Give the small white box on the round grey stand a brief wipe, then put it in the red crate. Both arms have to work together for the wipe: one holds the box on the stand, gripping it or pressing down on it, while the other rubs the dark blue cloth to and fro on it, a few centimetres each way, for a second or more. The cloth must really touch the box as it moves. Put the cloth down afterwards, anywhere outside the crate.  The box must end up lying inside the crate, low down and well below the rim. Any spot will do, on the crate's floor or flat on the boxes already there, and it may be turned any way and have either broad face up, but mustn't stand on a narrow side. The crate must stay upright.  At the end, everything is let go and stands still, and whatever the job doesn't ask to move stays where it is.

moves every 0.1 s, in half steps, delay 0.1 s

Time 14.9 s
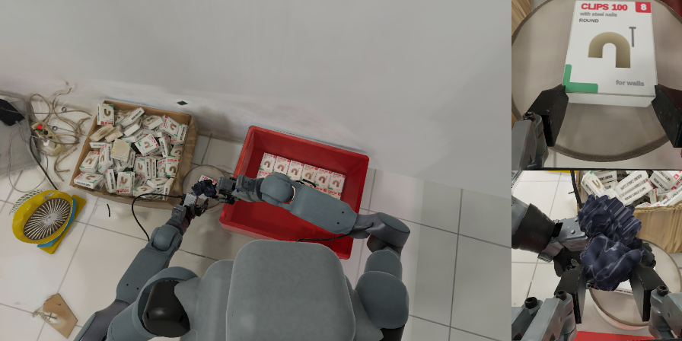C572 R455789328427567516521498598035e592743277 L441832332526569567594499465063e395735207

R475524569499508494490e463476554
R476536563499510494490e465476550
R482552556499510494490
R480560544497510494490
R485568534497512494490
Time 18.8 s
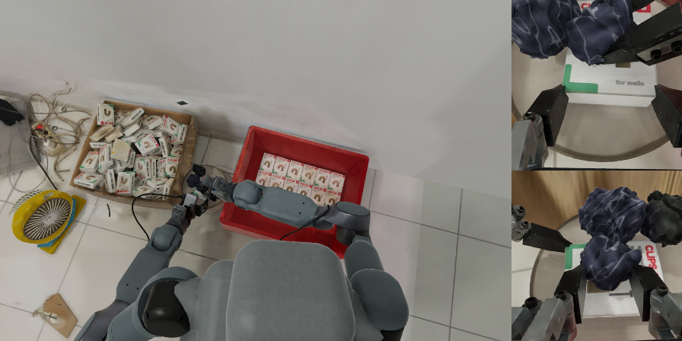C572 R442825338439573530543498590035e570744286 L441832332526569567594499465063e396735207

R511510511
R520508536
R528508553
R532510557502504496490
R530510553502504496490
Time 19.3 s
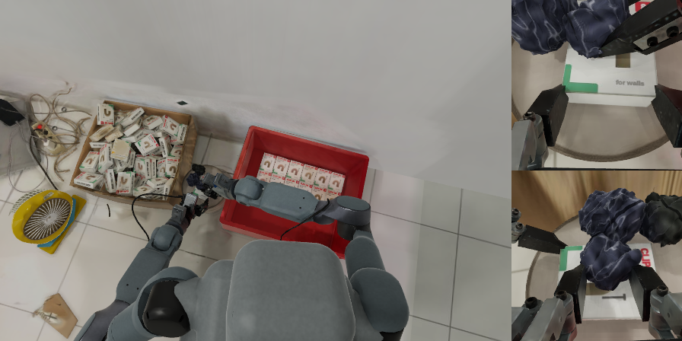C572 R443825343438573528541499591035e570741289 L441832332526569567594499465063e396735207

R516510518e501486514
R507510491e503494506
R496508462
R488508443
R484508439
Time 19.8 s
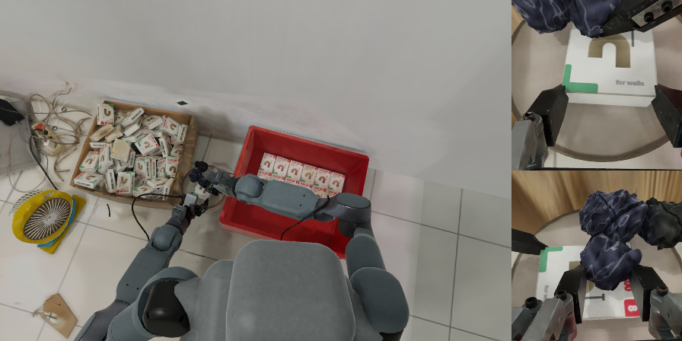C572 R443825343440573531543497590035e571740290 L441832332526569567594499465063e396735207

R484508443
R498508478
R509508505
R517508532e500478524
R525508552e501474526
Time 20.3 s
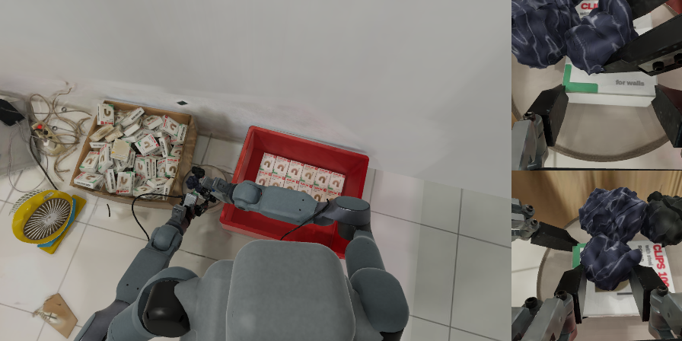C572 R441825338438573528541500591035e571741290 L441832332526569567594499465063e396735207

R530510559
R529510549
R523494530
R522480516
R516446502
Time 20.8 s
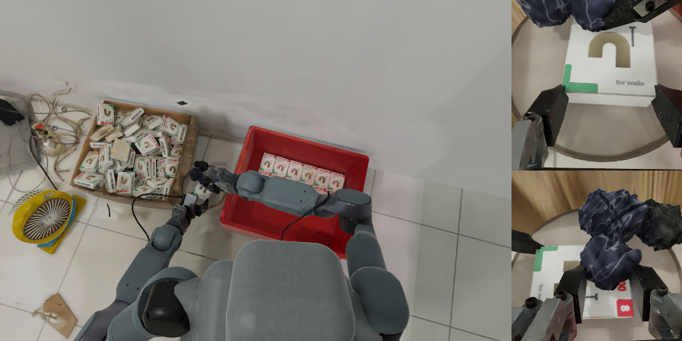C572 R447824347440575529542498591035e572736294 L441832332526569567594499465063e396735207

R507412493
R499390492
R499388488e537454526
R495428492e520464522
R494468499
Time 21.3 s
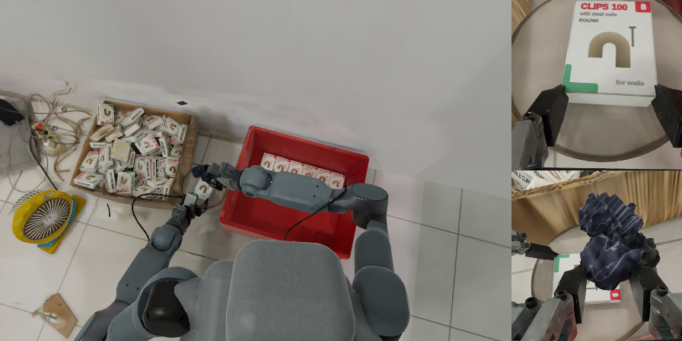C572 R449804345440574529542498591035e580731296 L441832332526569567594499465063e396735207

R496496496
R496494500
R496494500
R496494500
R496494500
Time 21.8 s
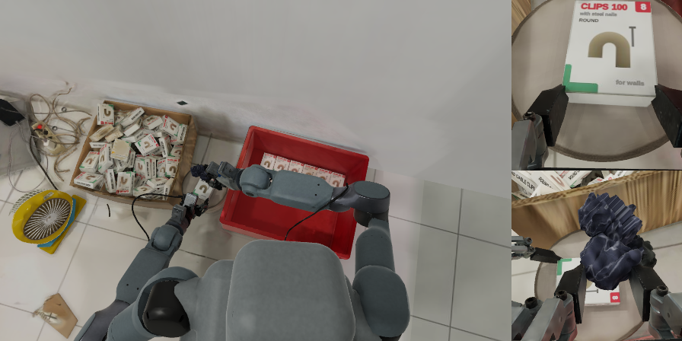C572 R449804344440574529542498591035e581730297 L441832332526569567594499465063e396735207

R496494500
R498496500
R498496500
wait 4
R504490496
R509480489
R518462476
R525448465e540458516
R517456470e531450523
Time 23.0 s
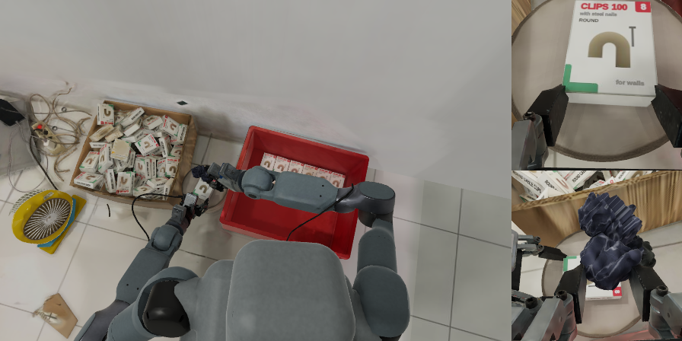C572 R453798341440574529543499590034e586727297 L441832332526569567594499465063e396735207

R518462462502496502490
R523464447500494502490
R522464443500494502490e539460506
R518468440500490504490e535450512
R521476433503486506490
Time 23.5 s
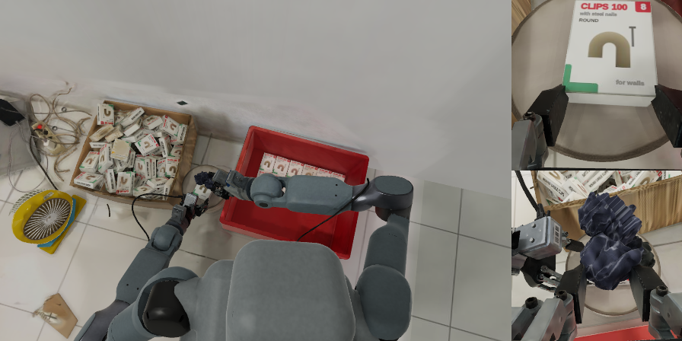C572 R457788330437572528539498592034e595718299 L441832332526569567594499465063e395735207

R521484433500486504490
R517488428501486506490e530470497 L500492500
R515488428503486508490e530468499 L502480502
R519498430502486504490 L502472504
R513502428500488504490 L501444514
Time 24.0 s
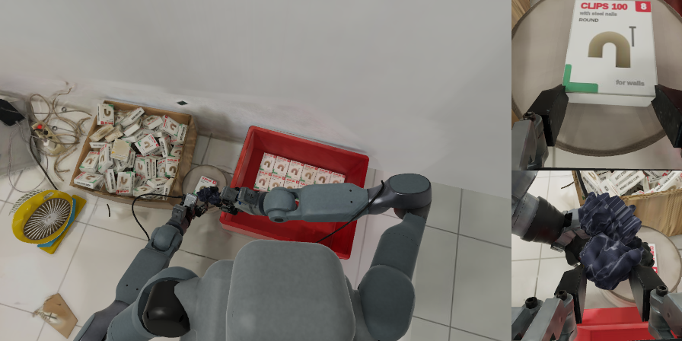C572 R462785314430568522528498596034e603712298 L442831331526571566594498465063e395733207

R509504429500488504490 L502422520
R508510425498488504490 L504412524
R503520429498492502490 L510414521
R499528434 L512412521
R495530432 L514410521
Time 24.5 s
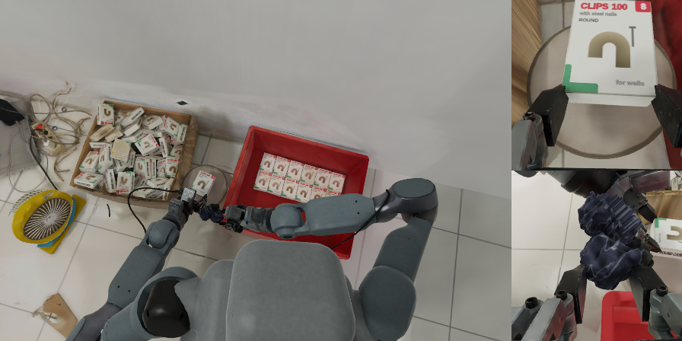C572 R463788298427566518521497598034e606714295 L442815334525571566594498465063e391729206

R495520452 L510434519
R492528459 L532448515504508500490e480486518
R488538461 L551452511502510500490e477488531
R489550449 L566442513504512500490
R495532468 L545458511504508498490
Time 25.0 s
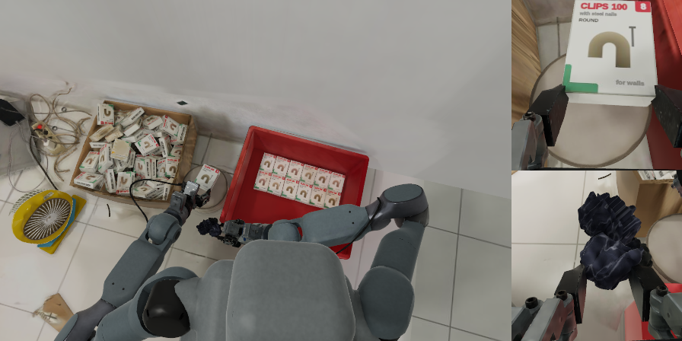C572 R461795287427566517521498598034e602720293 L450803335529571564592499461063e387727210

R496532480 L549474509504510498490
R492540485500502498490 L565488505502512500490e484502544
R492554479 L581486504502516500490e485506552
R494536485 L557484506504512500490
R497536492 L555486506504510498490
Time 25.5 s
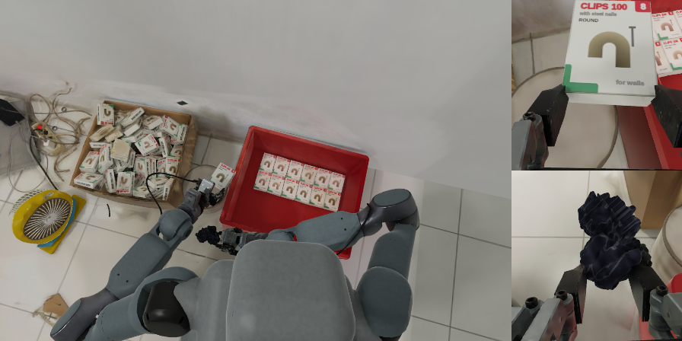C572 R459804283428567517521498598034e598726291 L464801336535571562588499452063e386728218

R493542495 L567488505502512498490e498514542
R493552491498500496490 L581488504502514498490e499516552
R497538494 L553488505504510500490
R495534494 L557488504502510498490
R495542494 L567488505502512500490
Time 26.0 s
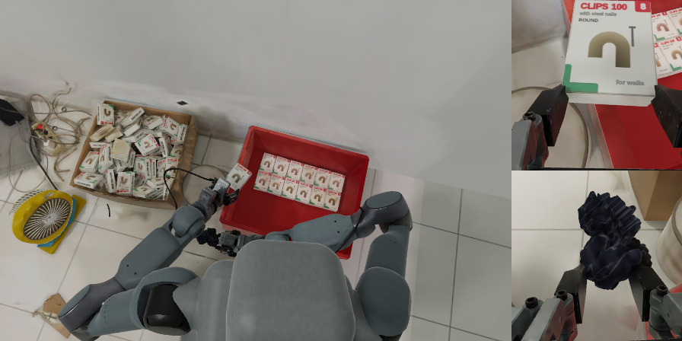C572 R457812283428568517522498598034e595730290 L478802335540571558583498444063e387732226

R493550491 L581486506504514498490e510522553
R497538494e492524483 L555488504504510498490e495502549
R497536494498502498490e494526481 L551494507502510500490
R496542496 L563498509502512500490
R493548495 L579498508502512498490
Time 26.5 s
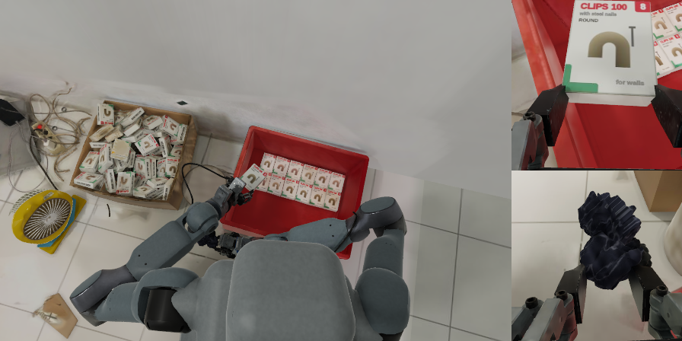C572 R456821282429568518522498597034e592735288 L494802335546571553577499436063e390738236

R497534494 L549498509502508498490e507508548
R499534494500500496490 L547508511502508498490e505504552
R495536494 L550520521504508502490
R495542492e489528475 L568526517502508498490
R500532496e499524474 L544516514502506498490e518510540
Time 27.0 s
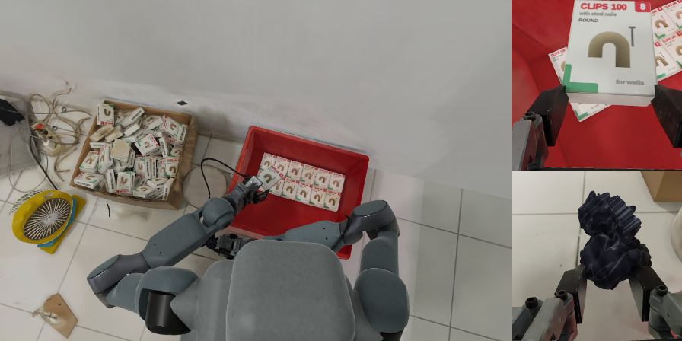C572 R454830282429569518522498598034e588739285 L509807337551570550571498430063e397743247

R500532498 L532526519e513504543
R500536500 L535538527502502500490
R497540494 L545548525500504498490
R499530492 L526530521
R499528494e496518478 L519534524
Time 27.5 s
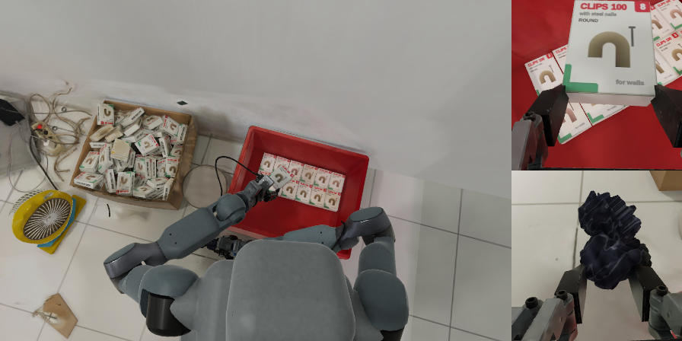C572 R454837282430569518523498597034e587743281 L517817341552571548569498428063e404748255

R499532494e495522474 L525546530e526510536
R502538496 L529556531e534512541
R500526498 L515538525
R498524496 L516536522
R497528494 L523546530
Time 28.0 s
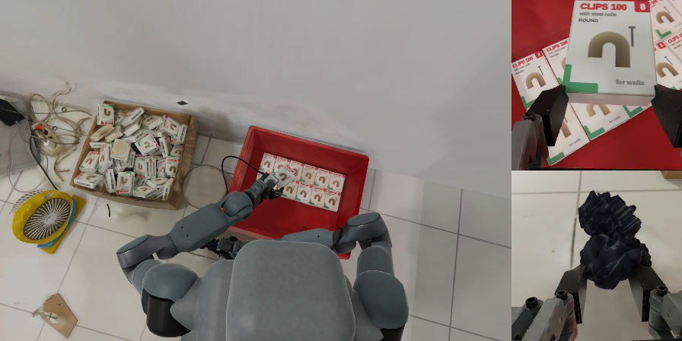C572 R453843281430569518523498597034e585747278 L523829346552570548569498428063e411751261

R501534494e493520475 L527556531
R503526494e500516476 L514536523
R504528496 L510534521
R502530498 L514536523
R500530496 L516536520
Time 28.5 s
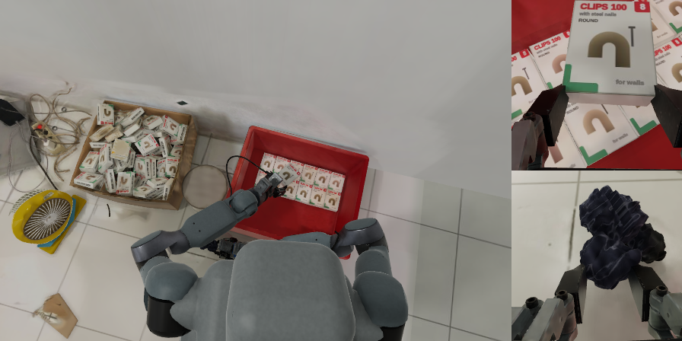C572 R453849281430569518523498597034e583749274 L528842350552570548569498428063e419754264

R501524494 L510526517
R501522494e498514478 L508518515
R499520494e498514476 L507514513
R504520496 L507512511
R504516498 L505508512
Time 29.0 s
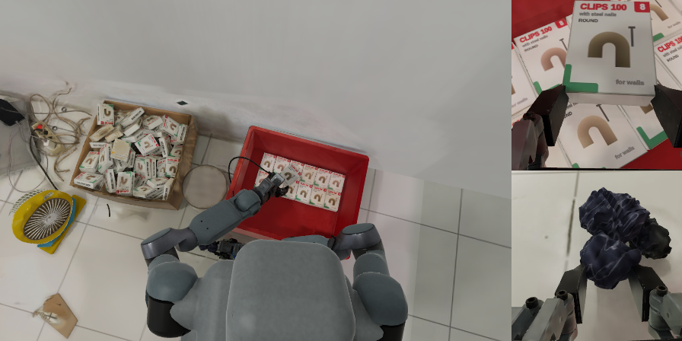C572 R453854281430569518522498597034e581752271 L529849352552571548569498428063e425756266

R500512496 L505506512
R497512494 L507504511
R500514496e498510482 L507504511
R499512494e500510480 L507502509
R504510496 L505498510
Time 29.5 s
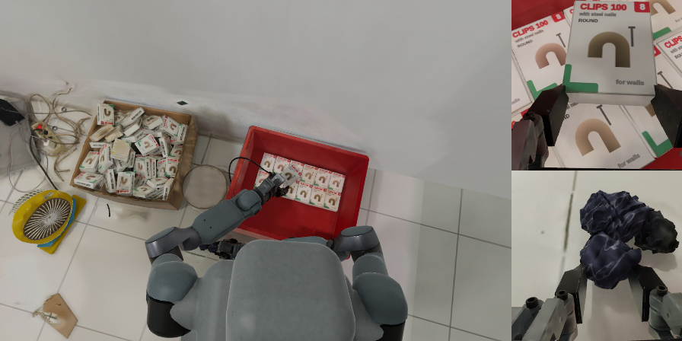C572 R452856281429569518522498597034e581753269 L530852353552570548569498428063e427756267

R506508497 L503496508
R504504498 L501494506
R504504498 L501492506
R504504496 L503492506
R502504496 L501492506
R502504496 L501492506
R502504496 L501492506
R502504496 L501492506
R502504496 L501492506
L502494504
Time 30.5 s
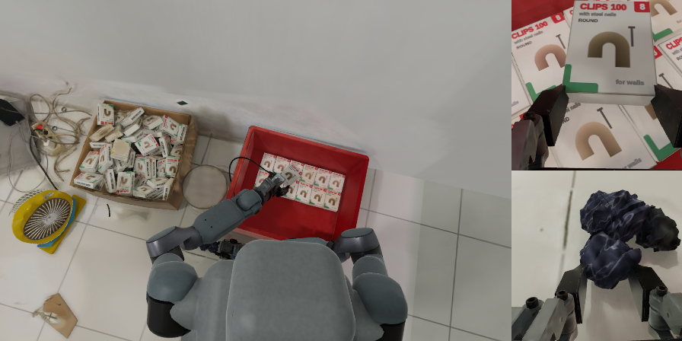C572 R453857280430569518523498597034e581754268 L530852353552570548569498428063e428757267

L502496504
L500496504
L500496504
L500496504
L500496504
L500496504
L502496502
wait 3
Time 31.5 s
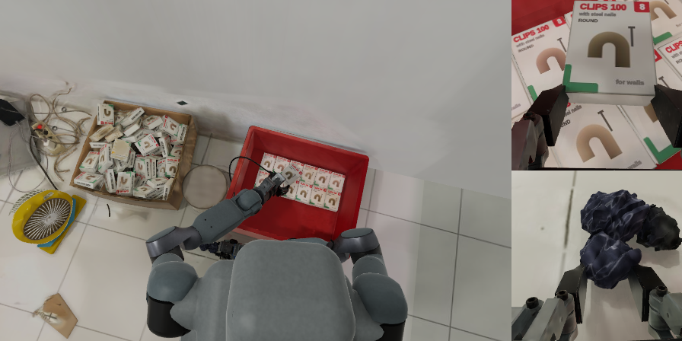C572 R453857280430569517522498597034e581754268 L531852354552570549569498428063e428756267

hold
R500498500500500500537 L500500500500500500531
R500498500500500500537 L500498500500500500531
R500496500500500500532 L500498500500500500527
R500494502500500500514 L498498500500500502509
R506488501 L494488497
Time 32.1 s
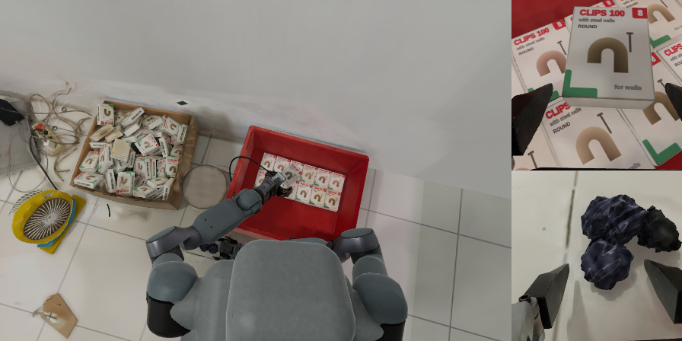C572 R452857279430569517522498598069e582753268 L531851354552570549570498428092e426756267

R512484503e521498490 L493478495
R522464502e539492490 L489452487
R526448495 L484432478
R526426495 L484410478
R526414499 L487400475
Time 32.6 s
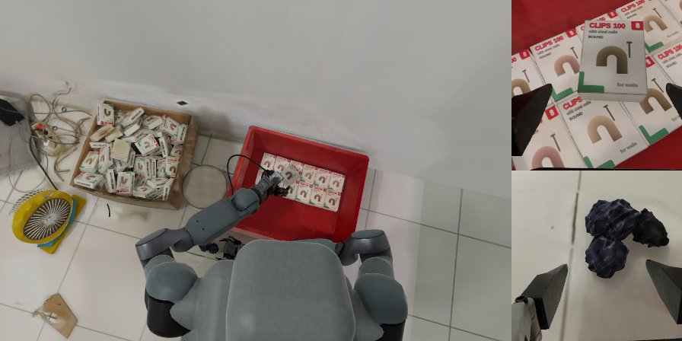C572 R458848278431570517522498597069e590751267 L526838351551571549570499428092e419754265

R522408498 L490396477
R520410496e553476490 L489398475
R512428499e539484488 L492422481
R508450499 L494444485
R502474498 L497476490
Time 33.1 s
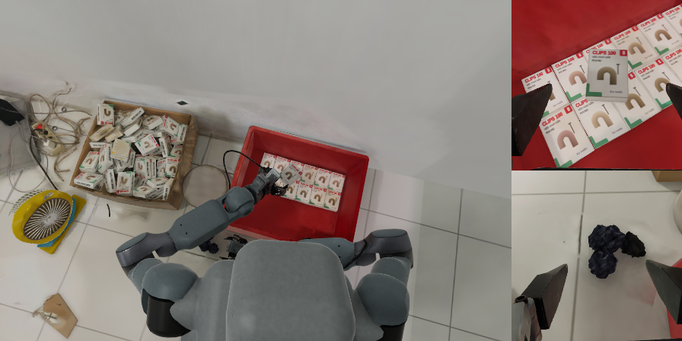C572 R463831277430569517522498598069e601746266 L523817347552570549570499428092e409749262

R502490504 L499492494e491490509
R501498506 L500504496e493492509
R503498506
R503498506 L502504498
R503498506 L500504496
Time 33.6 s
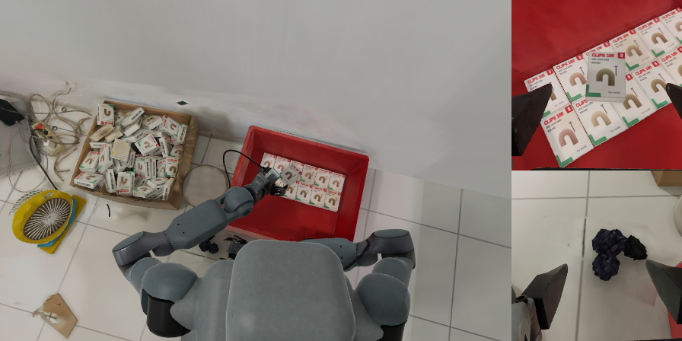C572 R463829277430569517522498598069e602745266 L523816347552570549570499428092e407748262

R503498506 L500504496
R503498506 L502502496
L500502496
L500504496
L500504496
L500504496
L500504496
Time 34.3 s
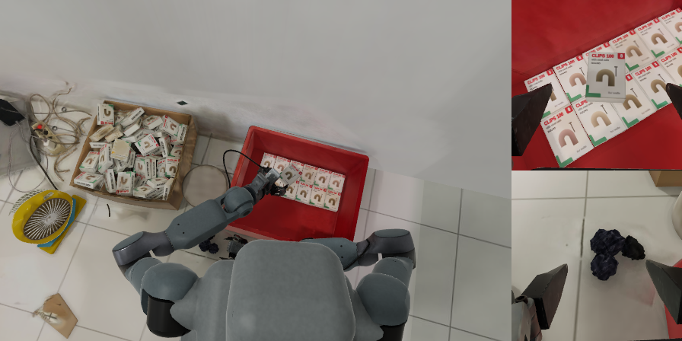C572 R463829278430569517522498597069e602745266 L523816347552570549570499428092e407748262

L500504496
L500504496
L500504498
L500504498
hold
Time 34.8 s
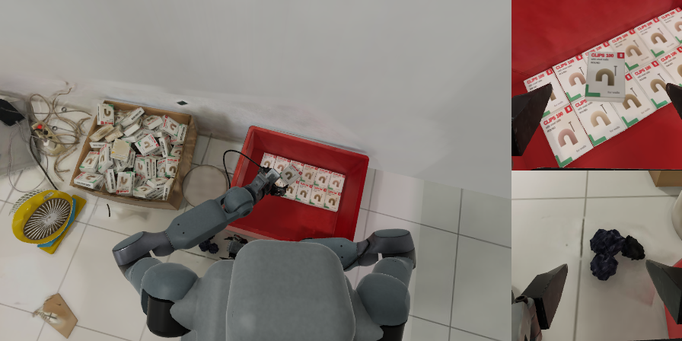C572 R463829278430569517522498597069e602745266 L523816346552570549569499428092e407748262

hold
hold
hold
hold
hold
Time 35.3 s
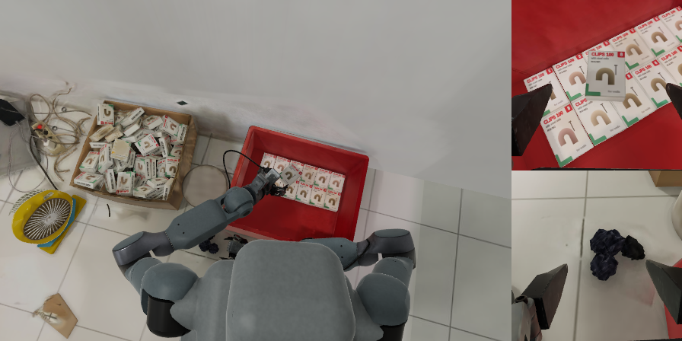C572 R463829278430569517522498597069e602745266 L523816346552570549569499428092e407748262

done
